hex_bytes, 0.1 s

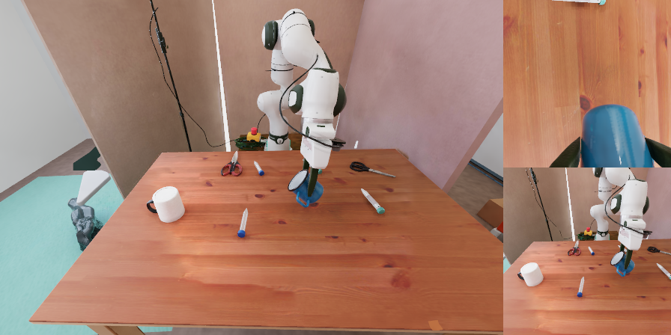R 164 406 483, -9 95 -28, -6 -29 -96, 79. Camera 490, -2 55 83, 100 4 0

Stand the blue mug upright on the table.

8337DB7F57DE77C7408CD
